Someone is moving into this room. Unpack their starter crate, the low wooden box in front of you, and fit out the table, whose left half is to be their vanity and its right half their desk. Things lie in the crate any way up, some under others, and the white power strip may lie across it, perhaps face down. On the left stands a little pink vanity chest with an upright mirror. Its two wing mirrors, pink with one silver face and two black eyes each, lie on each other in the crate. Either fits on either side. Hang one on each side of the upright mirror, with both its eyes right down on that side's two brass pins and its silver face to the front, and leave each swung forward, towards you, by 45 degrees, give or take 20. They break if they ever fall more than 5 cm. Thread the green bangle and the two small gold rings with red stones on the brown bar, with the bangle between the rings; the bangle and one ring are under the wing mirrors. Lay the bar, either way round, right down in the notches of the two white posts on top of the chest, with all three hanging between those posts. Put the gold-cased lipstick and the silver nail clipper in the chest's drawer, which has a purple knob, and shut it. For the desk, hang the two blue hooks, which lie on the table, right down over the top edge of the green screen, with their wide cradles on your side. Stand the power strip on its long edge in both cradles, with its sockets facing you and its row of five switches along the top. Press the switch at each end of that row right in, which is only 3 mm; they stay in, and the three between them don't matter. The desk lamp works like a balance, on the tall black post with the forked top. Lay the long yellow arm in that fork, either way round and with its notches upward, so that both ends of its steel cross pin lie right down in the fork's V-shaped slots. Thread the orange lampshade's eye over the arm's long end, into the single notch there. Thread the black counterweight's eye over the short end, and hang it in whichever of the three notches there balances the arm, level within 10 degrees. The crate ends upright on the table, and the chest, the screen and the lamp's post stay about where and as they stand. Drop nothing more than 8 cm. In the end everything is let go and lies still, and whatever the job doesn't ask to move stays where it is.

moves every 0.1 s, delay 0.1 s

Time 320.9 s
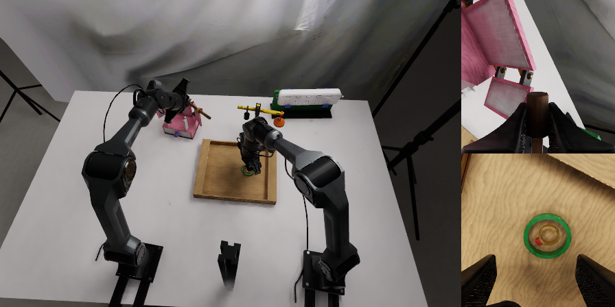C559 R519716369495600508531509405068 L463681414529571564547431555017

R503506495496500498500
R503505496497500498500
R502503497
R501501498
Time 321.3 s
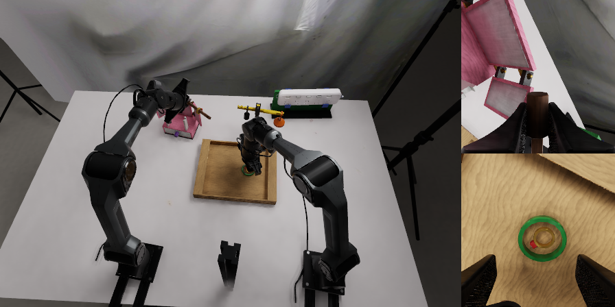C559 R520717368497600505531506405068 L463681414529571564547431555017

hold
hold
hold
R501510500499498499500
R502518500498497499500
